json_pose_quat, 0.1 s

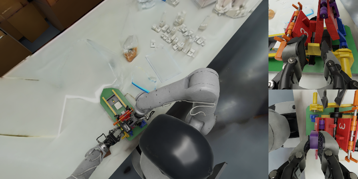R 258 7 222, -8 52 -85, 98 -11 -16, 14. L 299 82 136, -1 -98 -17, -97 6 -23, 24. Camera 209 44 1186, 20 -22 -95, -74 -68 0
{"right": {"position": [0.258, 0.007, 0.222], "rotation": [0.232, -0.732, -0.624, -0.144], "gripper": 0.014}, "left": {"position": [0.299, 0.082, 0.136], "rotation": [0.401, 0.468, -0.606, 0.503], "gripper": 0.024}}

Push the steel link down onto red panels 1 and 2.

{"right": {"position": [0.259, 0.006, 0.221], "rotation": [0.227, -0.731, -0.626, -0.149], "gripper": 0.000}, "left": {"position": [0.299, 0.081, 0.136], "rotation": [0.400, 0.469, -0.606, 0.502], "gripper": 0.021}}
